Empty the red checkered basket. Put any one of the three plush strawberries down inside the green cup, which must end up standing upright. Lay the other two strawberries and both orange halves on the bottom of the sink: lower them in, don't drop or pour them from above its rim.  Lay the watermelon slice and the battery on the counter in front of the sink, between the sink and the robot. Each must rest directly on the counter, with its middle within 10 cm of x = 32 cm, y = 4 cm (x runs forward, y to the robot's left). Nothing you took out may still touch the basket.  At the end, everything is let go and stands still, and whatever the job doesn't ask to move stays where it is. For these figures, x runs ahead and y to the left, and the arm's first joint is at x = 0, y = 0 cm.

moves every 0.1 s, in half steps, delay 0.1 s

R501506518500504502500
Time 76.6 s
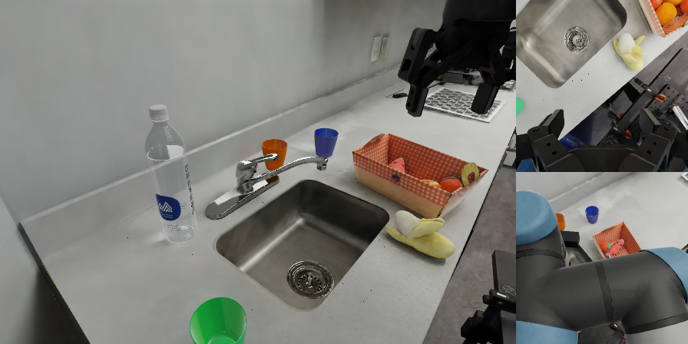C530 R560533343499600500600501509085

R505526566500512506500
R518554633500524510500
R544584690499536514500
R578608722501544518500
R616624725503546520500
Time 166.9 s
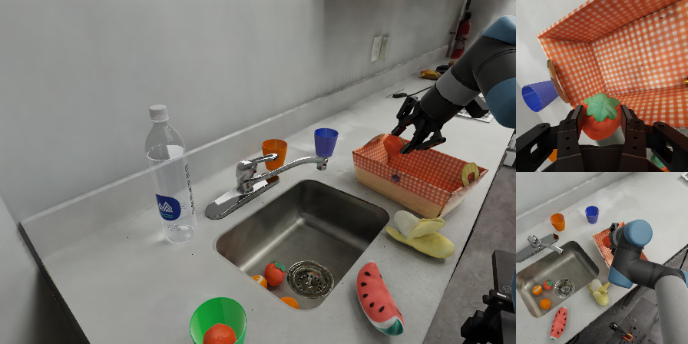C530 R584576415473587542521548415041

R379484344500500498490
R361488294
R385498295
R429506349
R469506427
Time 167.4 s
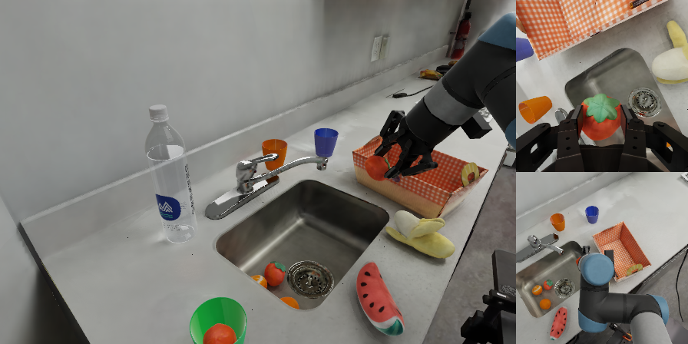C530 R560574380473587542521548415041

R493506480
R500504498
R502504498
R502504496
R502504498
R500504498
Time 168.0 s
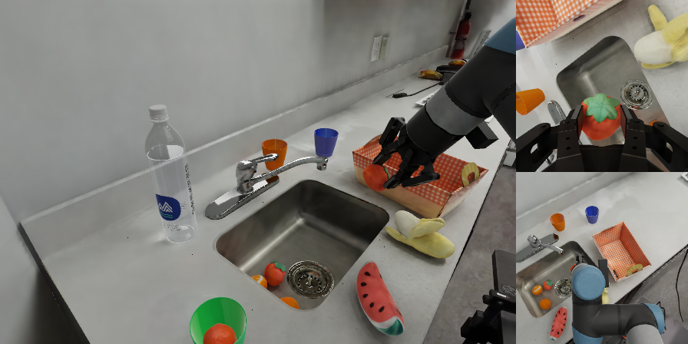C530 R558574374473587542521548415040

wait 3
R496506500498498500490
R482522501492492496490
R460544504482486491490
R438570505475478485490
R422594501469472479490
R410616490467466473490
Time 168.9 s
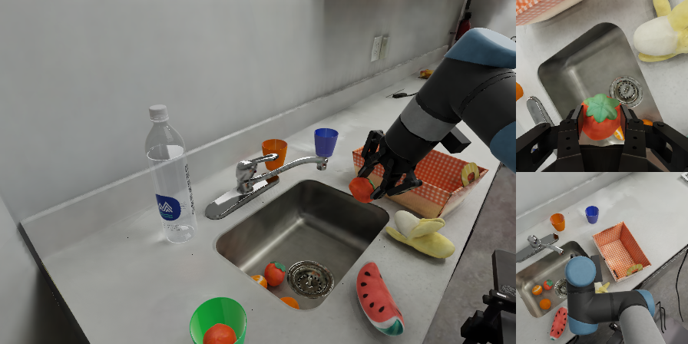C530 R550584375476592529532536413040

R403636478465462470490
R401650466465460468490
R408656454467460469490
R420652444473464469490
R437636441477468471490
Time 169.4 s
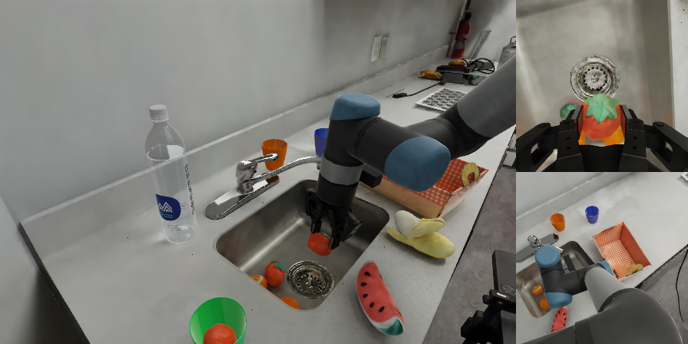C530 R530615368495600499562502421040

R454610448483474477490
R471570467489484485490
R489532485496492494490
R496508498
hold
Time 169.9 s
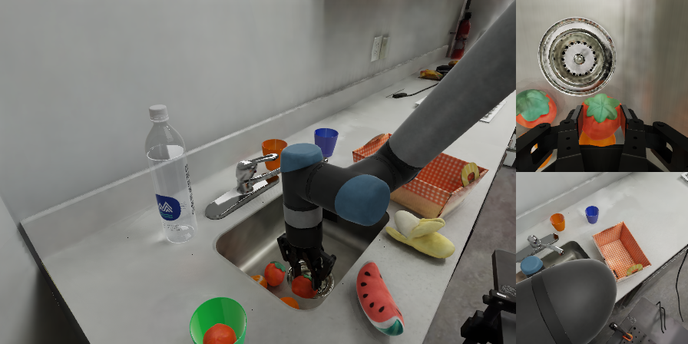C530 R522634359509599489572486432040

hold
hold
R498514500
R498524500
R500532500
R500530500
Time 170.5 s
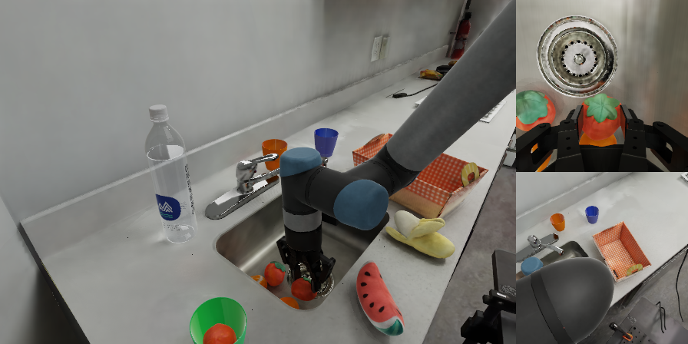C530 R522636359509599490572486432040

R500526500
R500520500
R500514500
R500508500500500500540
R500504500500500500540
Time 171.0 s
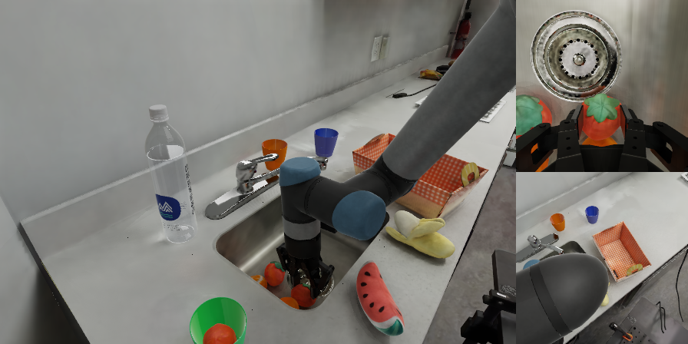C530 R522641359509599489572486432040

R500502500500500500540
R500502500500500500533
R500500500500500500520
R500500500500500500507
hold
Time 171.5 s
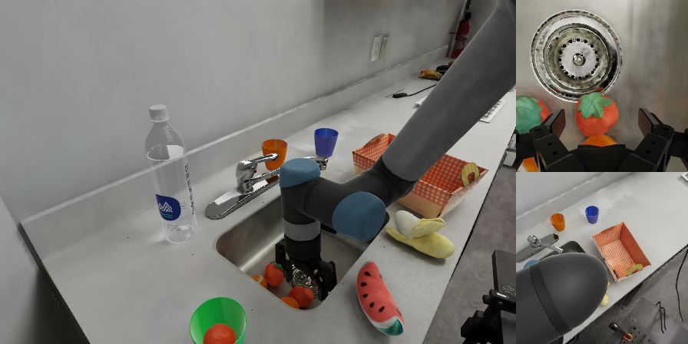C530 R522641359509599489572486432082

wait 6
R498488502
R498476504
R496466504
R496464504
R496462506
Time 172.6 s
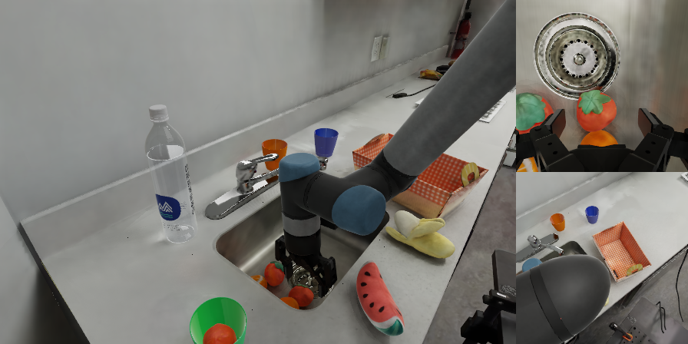C530 R522638359510599489572485432082

R496464506
R496474506
R498486504
R498494504
R498494504
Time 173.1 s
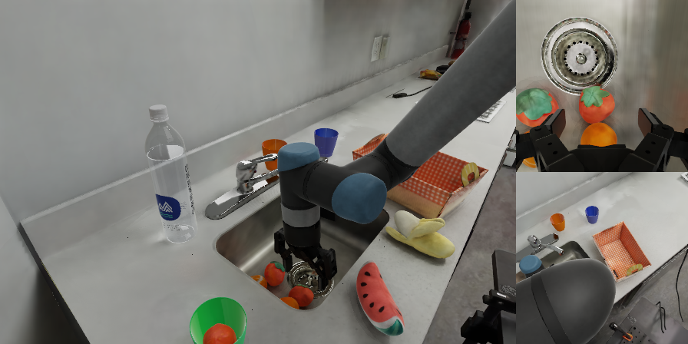C530 R521633360510599489572485432082

R498494504
R500494502
R500496502
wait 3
R500486500500502502500
R504448496500506504500
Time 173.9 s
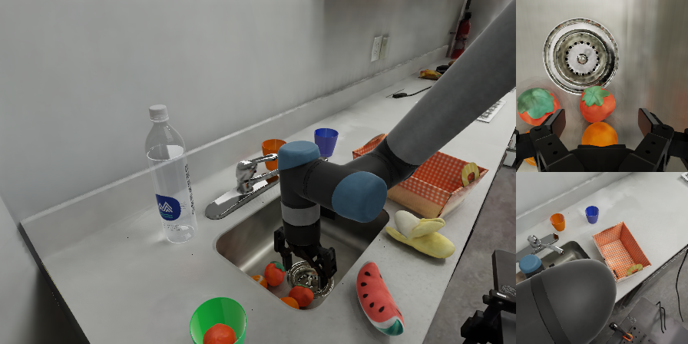C530 R521632360509599489572486432082

R511400488500510508500
R521360479500512510500
R529340467499514514500
R536342456499514514500
R538360450499514514500
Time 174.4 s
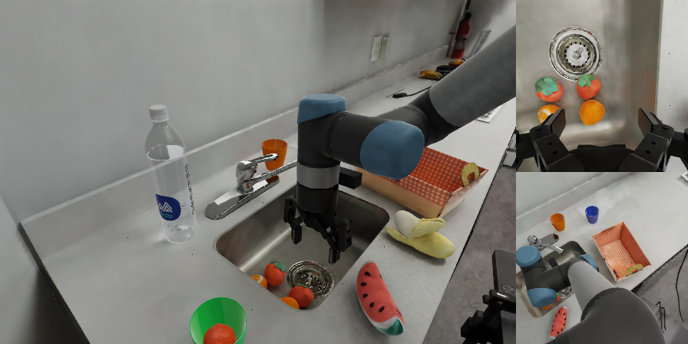C530 R525606356501599489567491427082

R534392451500512510500
R524432465500508506500
R511470482
R504496494
R502504498
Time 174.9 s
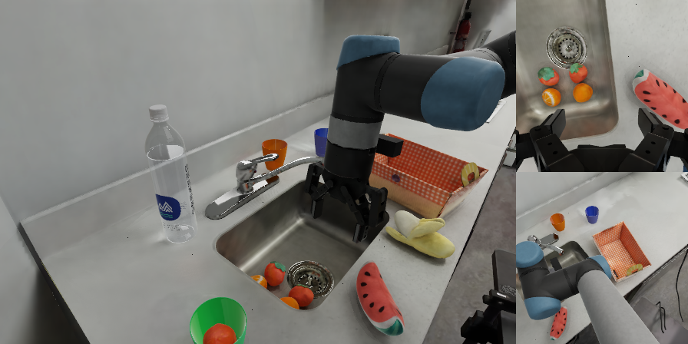C530 R530587349494599489563495422082

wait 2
R508502510
R524498541500502500500
R554494584498504502500
R587492624498506504500
R620490647498506504500
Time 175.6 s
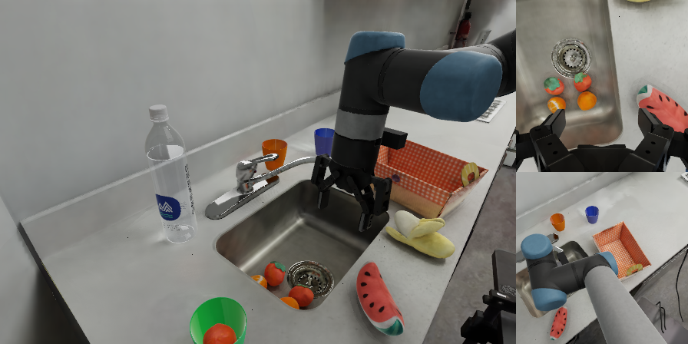C530 R534587355494599489562495422082

R647488657500506504500
R671488652500506506500
R684488636500506506500
R685490612500506506500
R670490586500504506500
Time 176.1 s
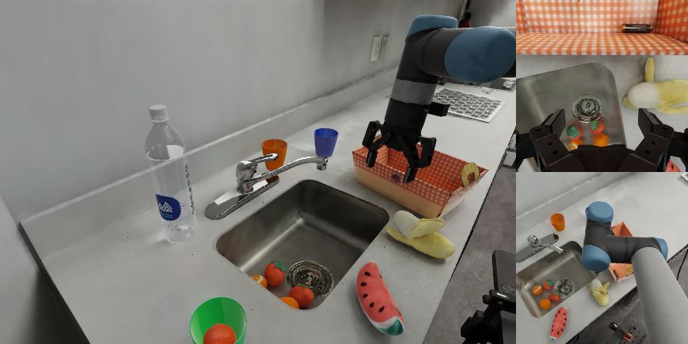C530 R572583391489599490558498418082

R640494558500504506500
R589496534
R539500514
R508502504
hold
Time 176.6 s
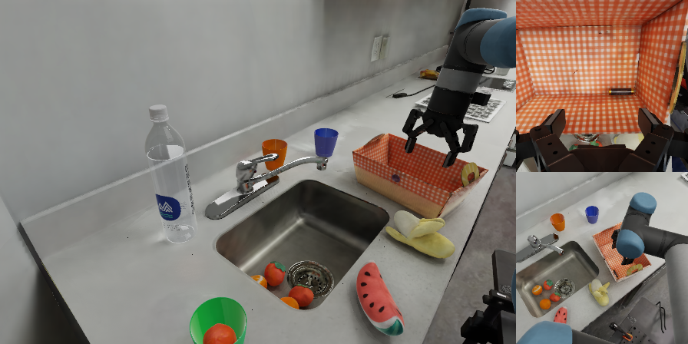C530 R595582401485598490556500417082

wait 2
R498514500
R496526498
R494534498
R494536496
R492536496
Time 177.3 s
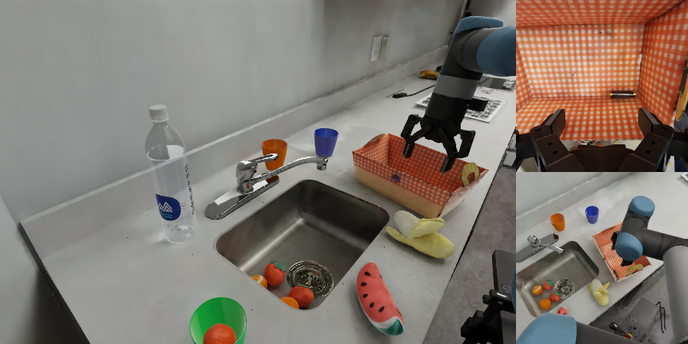C530 R595586401485598490556500417082

R492536496
R492536496500498500500
R492534496
R492536496
R492536496
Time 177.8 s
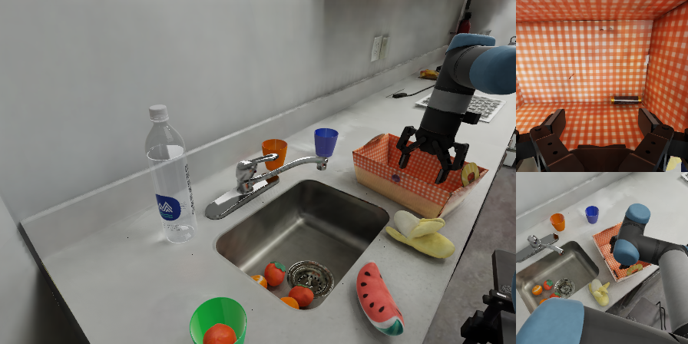C530 R593593401486598490556500417082

R492536494
R492536494
R492536494
R492536494
R492536494
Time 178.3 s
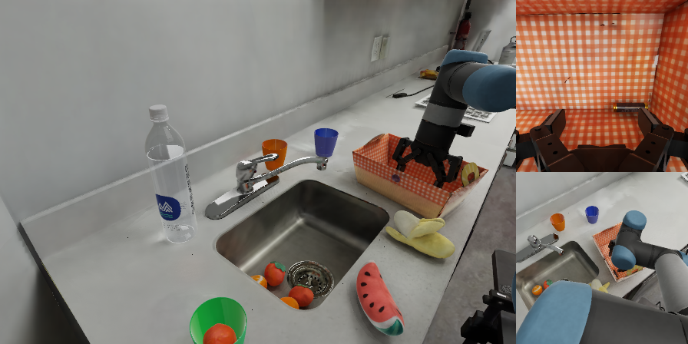C530 R592600400486599490556500417082

R492536494
R494530494
R494524494
R494520496
R494522496
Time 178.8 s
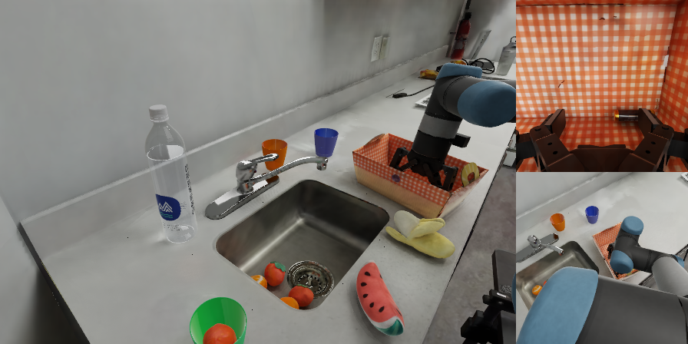C530 R591607399486599490556500417082

R496518496
R496514496
R496508496
R496506496
R496504498
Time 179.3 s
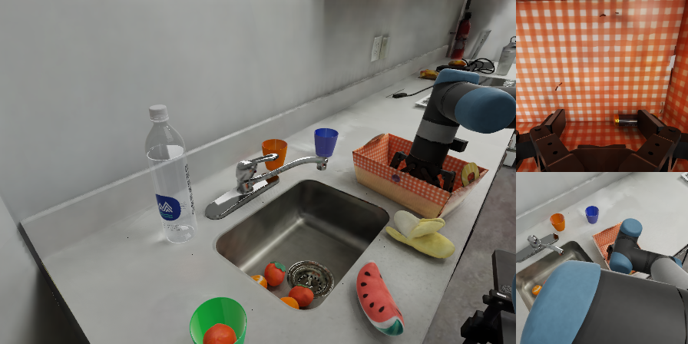C530 R591609399486599490556500417082

R494504502
R494504502
R496502504
R496500506
R491500512
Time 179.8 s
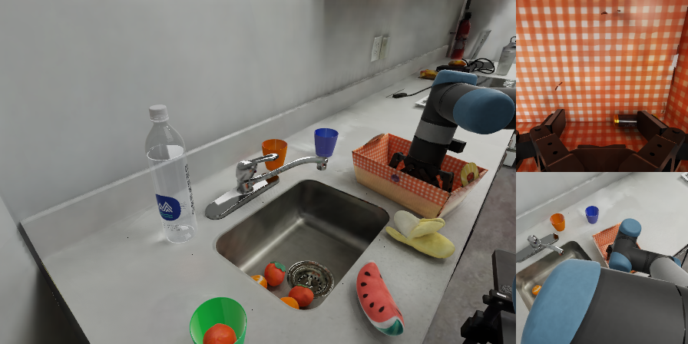C530 R590610399486598490556500417082

R489500514
R489500514
R491500514
R491500514
R491500514
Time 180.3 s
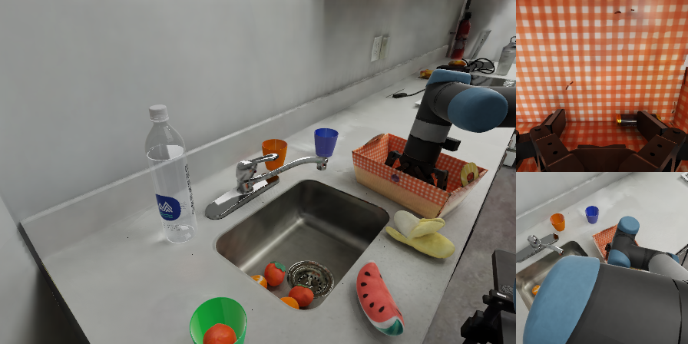C530 R588610402486598490556500417082

R491500514
R491500514
R491500514
R491498514
R491498514
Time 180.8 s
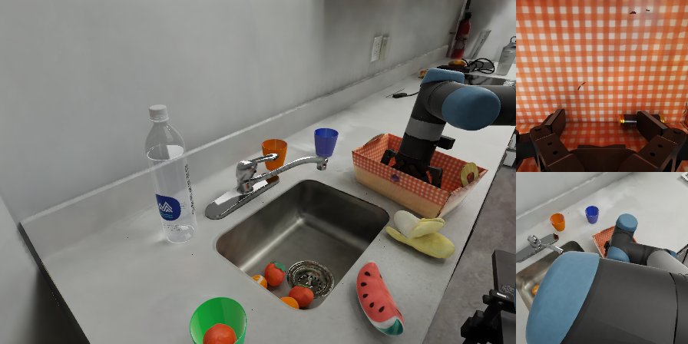C530 R587610405486598490556500417082

R489500514
R489500514
R494500510
R496500506
hold
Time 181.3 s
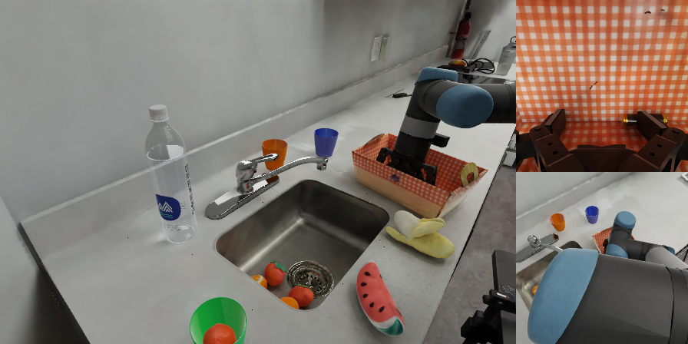C530 R585610407486598490556500417082

hold
R500496504
R502492504
R502484504
R504478502
R506478500
R508484498
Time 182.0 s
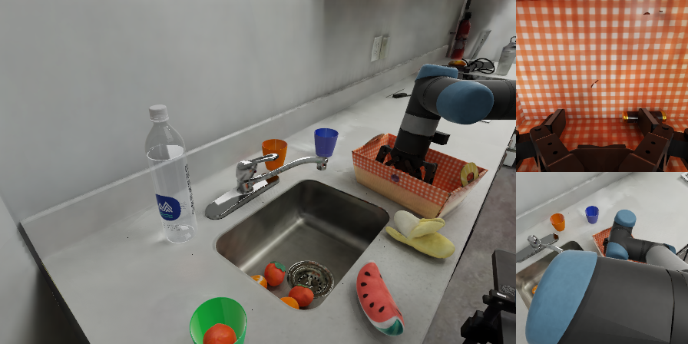C530 R585608407486598489556499417082

R510490490502500500487
R513492483500500500487
R515492479500500500489
R515492483
R515494485
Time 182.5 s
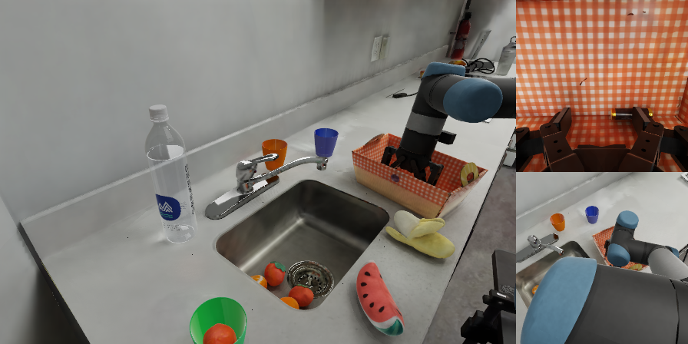C530 R587606404485598489556499417069

R513494485
R513494487
R511492488
R510494490
R510494490
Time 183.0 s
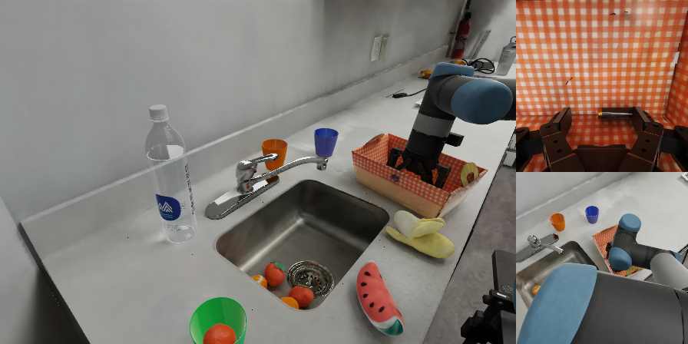C530 R589606401485598489556499417069

R510494490
R508494492
R508494492
R508496494
R508494494
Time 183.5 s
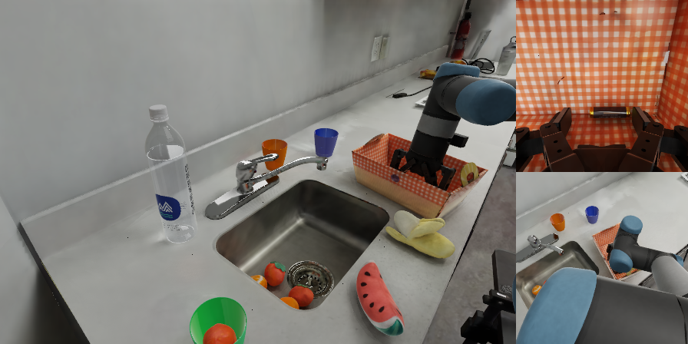C530 R590606399485598489556499417069

R506496496
R506494496
R506496496
R506496494
R506496494
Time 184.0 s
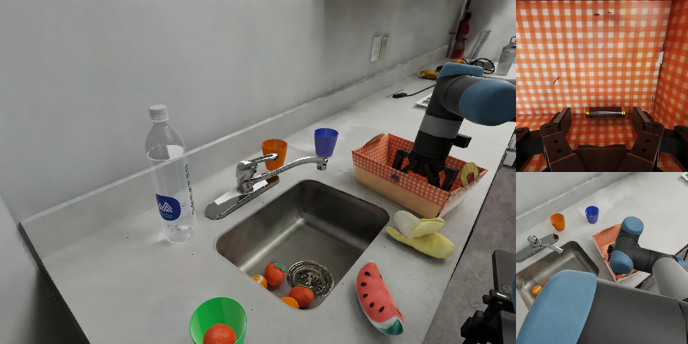C530 R591606398485598489556499417069

R506494496
R506494496
R506496496
R506496496
R506496496
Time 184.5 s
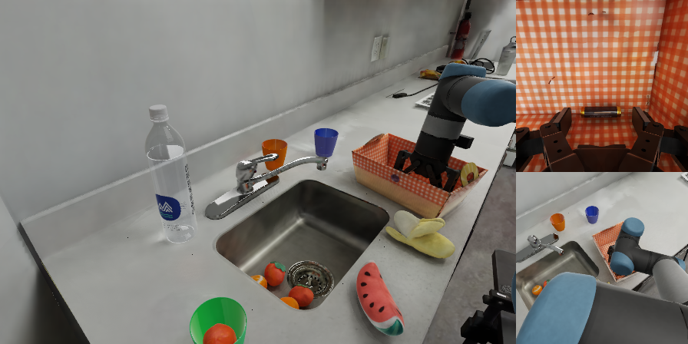C530 R592606397485598489556499417069

R504494496
R504496496
R504496498
R504496500
R504496500
R502496502
R502496500
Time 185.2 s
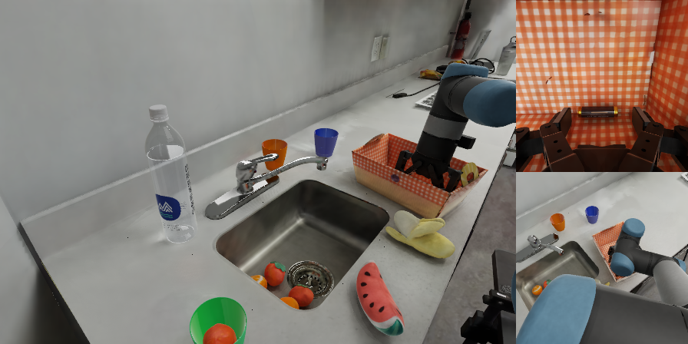C530 R592605396485598489556499417069

hold
hold
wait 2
R498502504
R496504508
R494510508
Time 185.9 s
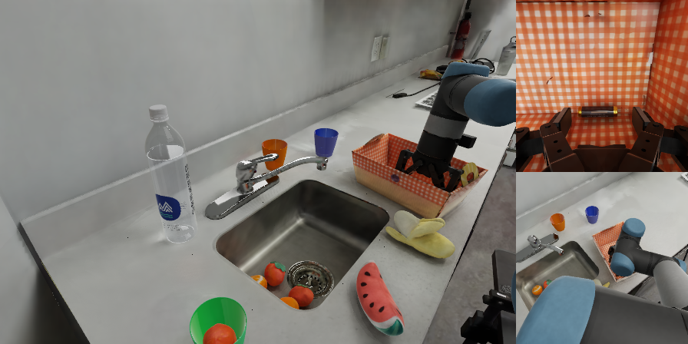C530 R593605396485598490556500417069

R494516504
R496516500
R496514498
R496508498500500500460
R496506498500500500460
